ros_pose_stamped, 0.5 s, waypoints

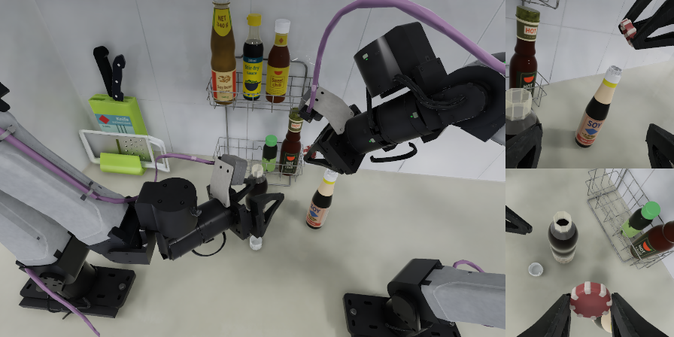R 188 -120 262, 43 50 -75, 86 -48 17, 27. L 140 -34 198, 69 -72 -7, -67 -67 31, 74. Camera -170 -30 548, 72 4 -69, 9 -100 4
right_pose: {position: {x: 0.1875, y: -0.1204, z: 0.2621}, orientation: {x: -0.792, y: -0.499, z: -0.336, w: 0.106}}
right_gripper: {position: 0.0268}
left_pose: {position: {x: 0.1402, y: -0.0342, z: 0.1978}, orientation: {x: 0.709, y: -0.179, z: 0.577, w: 0.364}}
left_gripper: {position: 0.0736}

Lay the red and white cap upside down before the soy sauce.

right_pose: {position: {x: 0.1780, y: -0.0153, z: 0.2982}, orientation: {x: -0.648, y: -0.422, z: -0.538, w: 0.337}}
right_gripper: {position: 0.0095}
left_pose: {position: {x: 0.1297, y: 0.0420, z: 0.2444}, orientation: {x: 0.744, y: -0.038, z: 0.378, w: 0.549}}
